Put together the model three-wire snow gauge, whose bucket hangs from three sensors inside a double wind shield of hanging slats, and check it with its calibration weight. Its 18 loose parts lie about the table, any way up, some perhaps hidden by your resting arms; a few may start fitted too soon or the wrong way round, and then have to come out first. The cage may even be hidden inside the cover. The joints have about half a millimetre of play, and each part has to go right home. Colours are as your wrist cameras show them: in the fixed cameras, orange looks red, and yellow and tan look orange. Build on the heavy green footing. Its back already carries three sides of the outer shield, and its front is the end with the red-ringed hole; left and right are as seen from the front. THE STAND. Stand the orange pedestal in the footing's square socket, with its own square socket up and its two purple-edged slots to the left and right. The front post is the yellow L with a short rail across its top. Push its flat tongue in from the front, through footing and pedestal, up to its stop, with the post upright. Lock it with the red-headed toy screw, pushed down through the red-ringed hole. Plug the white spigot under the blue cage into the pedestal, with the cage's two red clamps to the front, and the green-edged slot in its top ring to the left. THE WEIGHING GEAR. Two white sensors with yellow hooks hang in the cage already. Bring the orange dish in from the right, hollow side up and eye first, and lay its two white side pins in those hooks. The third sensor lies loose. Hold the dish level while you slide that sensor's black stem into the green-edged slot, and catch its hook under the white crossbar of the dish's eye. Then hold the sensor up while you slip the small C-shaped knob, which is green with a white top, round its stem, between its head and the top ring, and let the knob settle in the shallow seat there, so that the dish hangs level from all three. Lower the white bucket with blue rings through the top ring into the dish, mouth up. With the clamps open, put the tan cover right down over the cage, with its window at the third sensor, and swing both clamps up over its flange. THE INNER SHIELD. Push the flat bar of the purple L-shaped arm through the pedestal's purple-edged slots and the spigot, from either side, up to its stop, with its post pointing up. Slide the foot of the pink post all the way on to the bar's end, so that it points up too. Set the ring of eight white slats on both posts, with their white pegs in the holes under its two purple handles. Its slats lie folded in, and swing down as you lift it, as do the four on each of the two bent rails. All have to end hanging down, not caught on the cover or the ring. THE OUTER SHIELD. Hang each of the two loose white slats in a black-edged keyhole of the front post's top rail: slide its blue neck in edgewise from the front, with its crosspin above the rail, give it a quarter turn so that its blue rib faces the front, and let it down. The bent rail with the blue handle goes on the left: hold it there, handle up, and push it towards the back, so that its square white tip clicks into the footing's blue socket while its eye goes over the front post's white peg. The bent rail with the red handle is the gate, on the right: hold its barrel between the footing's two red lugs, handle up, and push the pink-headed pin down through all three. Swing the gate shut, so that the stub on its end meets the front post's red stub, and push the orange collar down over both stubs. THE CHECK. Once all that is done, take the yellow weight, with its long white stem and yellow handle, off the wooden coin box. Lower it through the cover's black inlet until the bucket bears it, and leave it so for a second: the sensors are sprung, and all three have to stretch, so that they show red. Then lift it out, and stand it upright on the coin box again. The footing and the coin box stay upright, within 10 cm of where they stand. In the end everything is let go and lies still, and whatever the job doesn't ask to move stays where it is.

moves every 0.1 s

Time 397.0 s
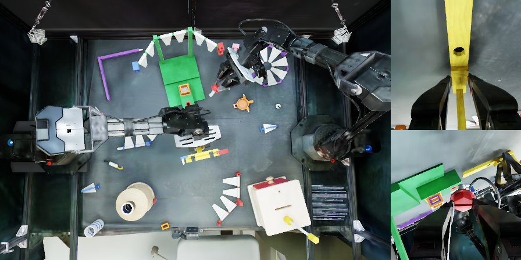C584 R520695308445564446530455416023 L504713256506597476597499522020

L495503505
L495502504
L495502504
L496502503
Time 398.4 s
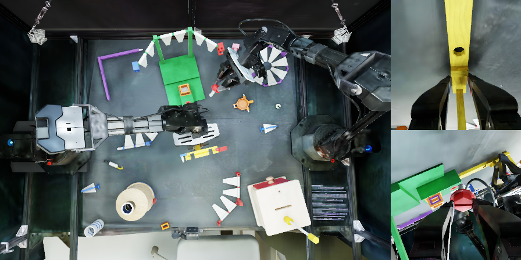C584 R520695308445564446530455416023 L502714258504597476597501523020

L501499504
L503498502
L504498499
L504498499
L504498499
L504498499
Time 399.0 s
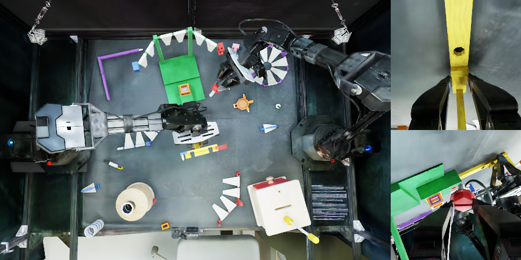C584 R520695308445564446530455416023 L502714259504597476597502524020

L503499499
L502499499
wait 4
L501500500
L502501501
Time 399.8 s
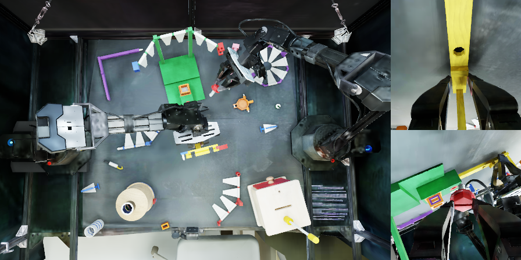C584 R520695308445564446530455416023 L503714259505597476597501523020

L502500501
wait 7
L499500501
L499500502
L499500502
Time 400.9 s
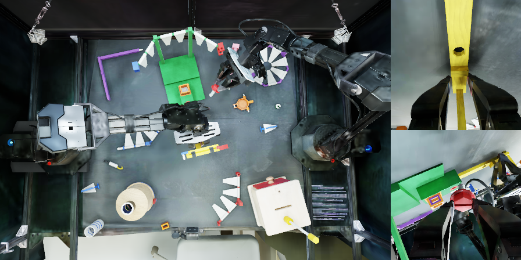C584 R520695308445564446530455416023 L503714259504597476597501523020

L498500502
L499500502
L499500502
L499500502
L499500502
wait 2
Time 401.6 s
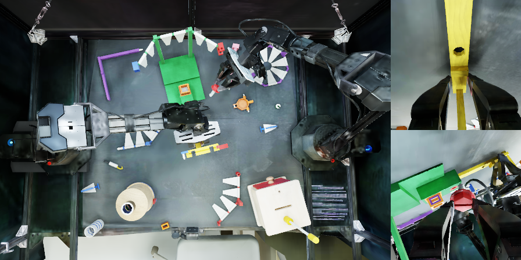C584 R520695308445564446530455416023 L503714260504597476597501523020

hold
hold
L498501500
L498501499
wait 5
L499499501
L500498502
L499499502
L500499502
L500499502
L500499502
L500499502
L500499502
L500499502
L500499502
L500499502
hold
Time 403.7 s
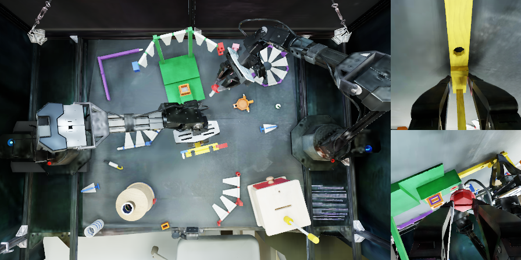C584 R520695308445564446530455416023 L502714260504597476597501523020

hold
hold
hold
L500500501
L500500502
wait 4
L500500501
L499500502
L499500502
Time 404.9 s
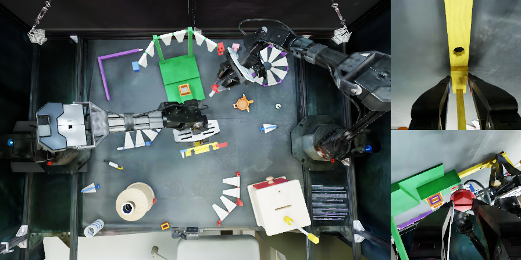C584 R520695308445564446530455416023 L502714261504597477597501523020

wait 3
L499499504
L499499507
L498500508
L498500509
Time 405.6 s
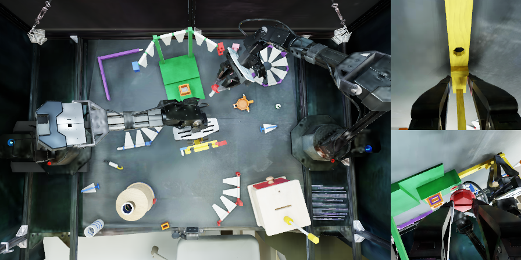C584 R520695308445564446530455416023 L502714263505597477597501523020

L498499508
L499499505
L498499505
L498499505
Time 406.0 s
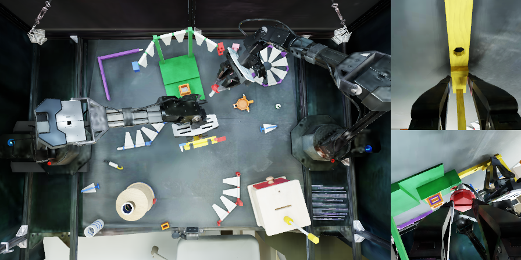C584 R520695308445564446530455416023 L501714266505597477597501523020

L499499505
L498500505
L498500506
L499500505
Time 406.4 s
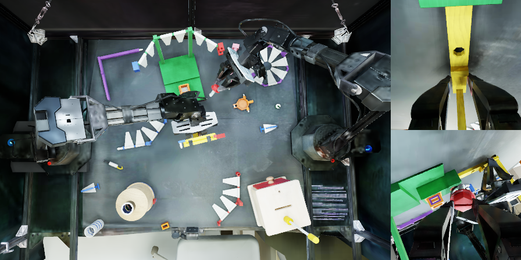C584 R520695308445564446530455416023 L501714268505597477597501523020

L498499506
L498499506
L498499505
L499499505
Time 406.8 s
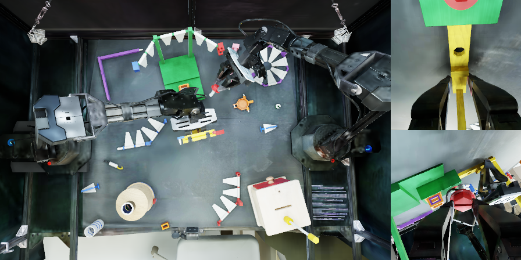C584 R520695308445564446530455416023 L500714271505597477597501524020

L499499505
L499499504
L499499506
L498499509
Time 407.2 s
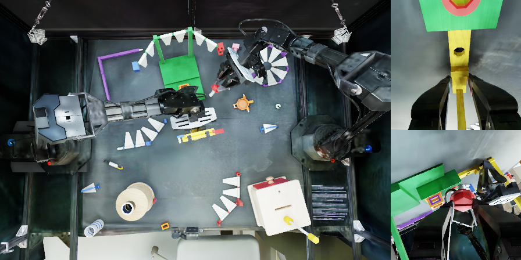C584 R520695308445564446530455416023 L500714271504597476597501523020

L498499510
L498500513
L497500515
L498500516
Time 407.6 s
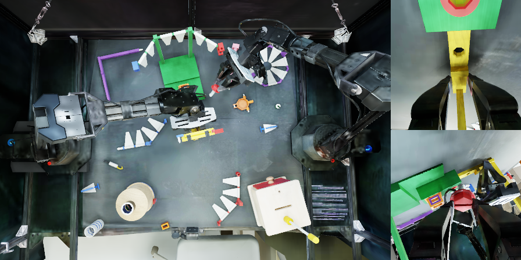C584 R520695308445564446530455416023 L500714271504597476598501522020

L497500519
L497500522
L500500500500500500490
L500500500
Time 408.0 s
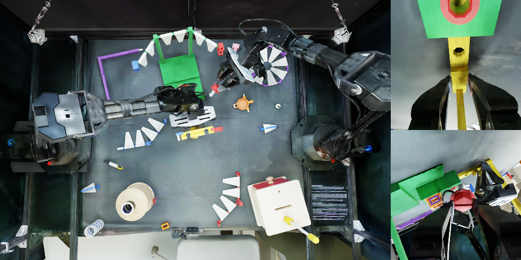C584 R520695308445564446530455416023 L499714273504597475598502522020

hold
L500500497
L501500497
L500500500
L499501503501500500490
L500501504
L499501507
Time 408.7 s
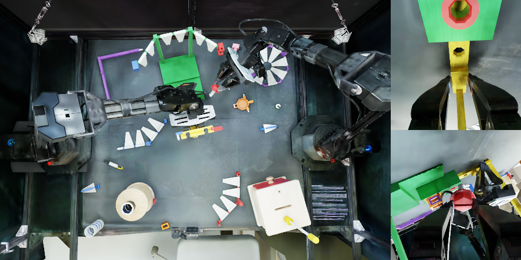C584 R520695308445564446530455416023 L499714274504597476598501522020

L499500508
L499500509
L499498511
L499497511499500500490
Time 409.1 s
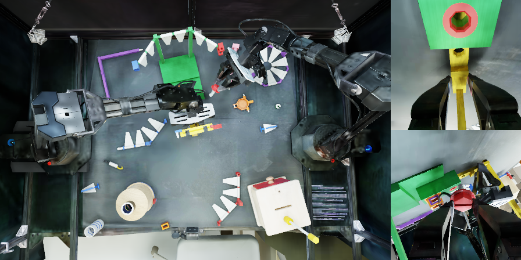C584 R520695308445564446530455416023 L498714275504597476598501522020

L498498509
L498499511
L498499514
L498500515
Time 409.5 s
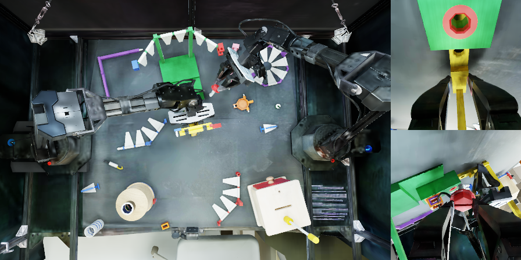C584 R520695308445564446530455416023 L498714275504597474598502521020

L498500518
L498500521
L499500521
L500500500500500500490
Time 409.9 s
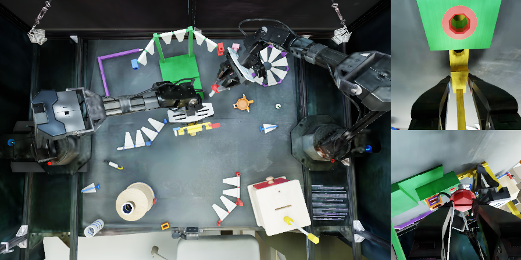C584 R520695308445564446530455416023 L497714275503596474598502520020

L500500500
hold
hold
L500501505
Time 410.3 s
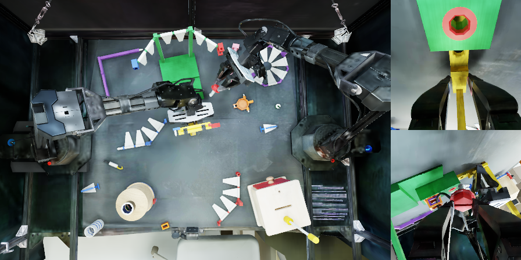C584 R520695308445564446530455416023 L497714276503597474598502520020

L499502507502500500490
L500503506503499500490
L500502506
L500500507501499499490
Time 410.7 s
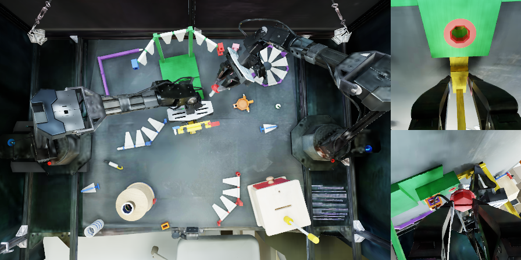C584 R520695308445564446530455416023 L497714277503597476598502520020

L499500507
L498499510499500499490
L498498513
L498498511
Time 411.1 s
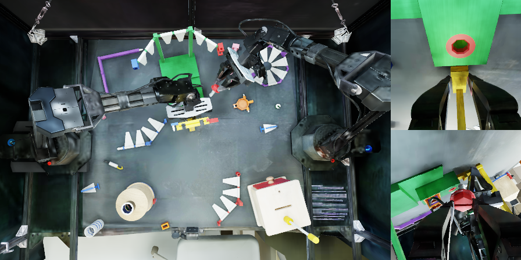C584 R520695308445564446530455416023 L496714280504597475598501521020

L499499507
L499500507
L499501508501501500490
L500501510501499500490
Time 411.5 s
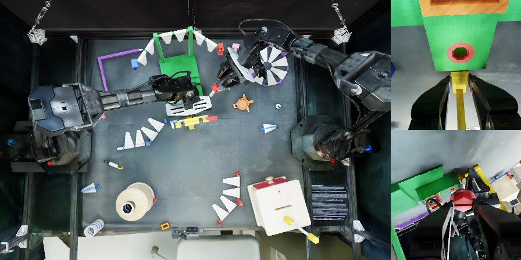C584 R520695308445564446530455416023 L496714281504597475598501520020

L501500510501498500490
L502500511501497500490
L501500513500498500490
L500500511
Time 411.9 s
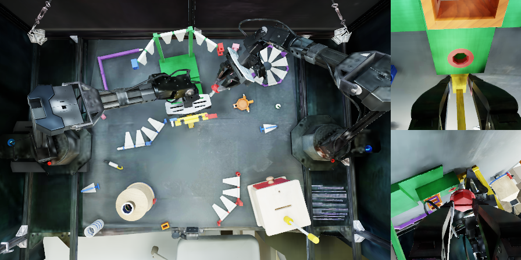C584 R520695308445564446530455416023 L495714283505597475598501521020

L499501511500500500490
L500501511
L500501511
L501501510
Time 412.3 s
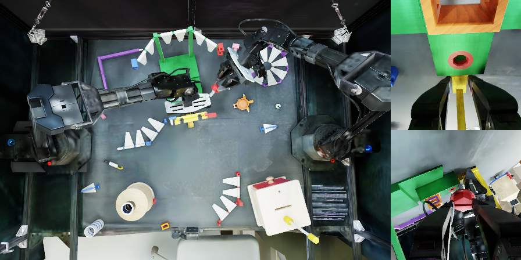C584 R520695308445564446530455416023 L495714284505597475598501520020

L501501510
L501501509
L501501508
L501501508
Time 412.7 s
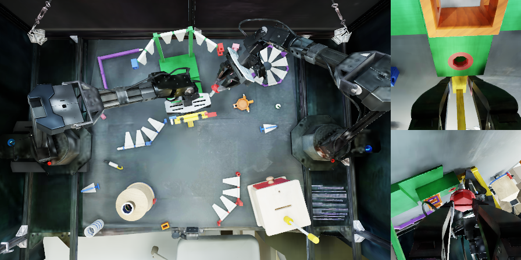C584 R520695308445564446530455416023 L495714284504597475598501520020

L501501507
L500501507
L501501502
hold
hold
L500500499
L500500497500501500490
L500500497
L500500498
L500500498
L500500498
L500500498
L500500498
L500500498
L501499498
L500499498
L500500498
L500499498
L500499498
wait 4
L500500498
L500500498
L500500498
L500500498
hold
L500500500
L499499502
L499500501501501500490
L498500502
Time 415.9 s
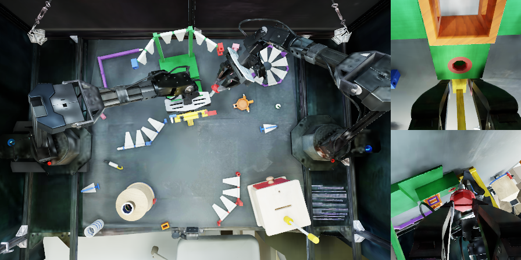C584 R520695308445564446530455416023 L495714285504597475598501520020

L499500503
L500499504
L500499503
L500499503
L500499503
L500499503
L500499503
L500499504
L500500503
L500500503
L500500503
L500500503
L500499502
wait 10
L500499502500500500514
L500499502500500500513
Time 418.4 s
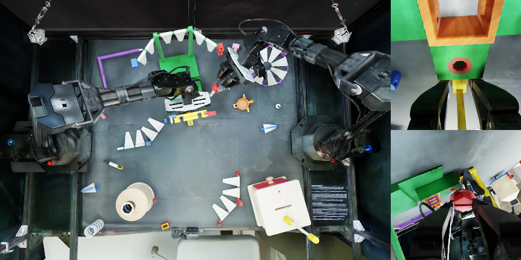C584 R520695308445564446530455416023 L495714285504597476598501519021

L500500501500500500510
L502500495
L502500494
L501500495
